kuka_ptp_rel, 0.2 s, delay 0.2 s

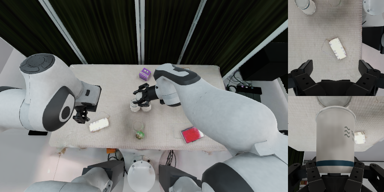R joints 19 13 1 -132 79 127 -1, 461 77 169, -7 81 -58, -100 -9 -1, 49. L joints 0 -40 0 -154 1 113 46, 327 259 306, -1 1 -100, -100 0 1, 85. Camera 173 9 871, 40 3 -92, 10 -100 1

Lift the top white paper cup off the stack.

R: PTP_REL {A1 0.00, A2 0.31, A3 0.00, A4 0.06, A5 0.18, A6 0.04, A7 -0.32}
R: GRIP(49.5)
